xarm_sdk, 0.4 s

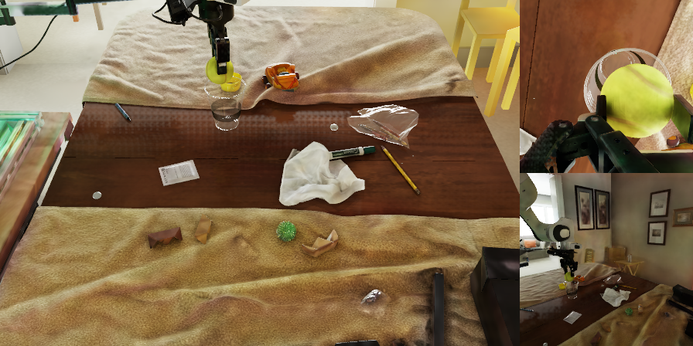R 514 286 171, 0 3 -100, -28 96 3, 58. Camera 661 -840 834, -4 75 -66, 100 5 0
arm.set_servo_cartesian([513.7, 286.0, 171.2, 178.4, 0.7, -163.7])
arm.set_gripper_position(553)

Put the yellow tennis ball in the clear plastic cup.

arm.set_servo_cartesian([521.4, 285.2, 171.6, 179.9, 0.0, -164.3])
arm.set_gripper_position(177)
